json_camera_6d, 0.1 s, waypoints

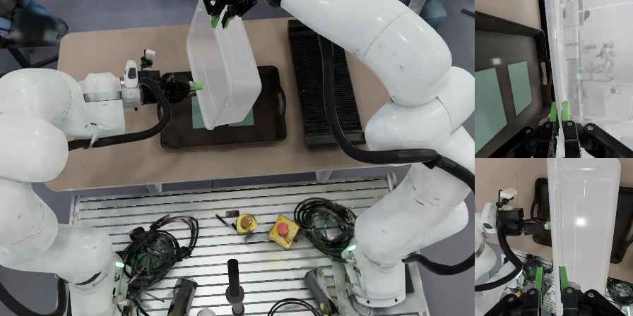R -43 -332 1031, -31 46 83, 92 -6 38, 23. L -118 -209 1252, 95 -12 27, 19 -44 -88, 9. Camera 1327, -2 -41 -91
{"right": {"position": [-0.043, -0.332, 1.031], "rotation": [-0.228, -0.886, 0.405, 0.922, -0.063, 0.381], "gripper": 0.023}, "left": {"position": [-0.118, -0.209, 1.252], "rotation": [-0.228, -0.888, 0.398, 0.194, -0.442, -0.876], "gripper": 0.009}}

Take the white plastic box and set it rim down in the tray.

{"right": {"position": [-0.046, -0.315, 1.059], "rotation": [-0.230, -0.885, 0.404, 0.922, -0.065, 0.382], "gripper": 0.025}, "left": {"position": [-0.118, -0.209, 1.252], "rotation": [-0.225, -0.891, 0.394, 0.205, -0.439, -0.875], "gripper": 0.000}}
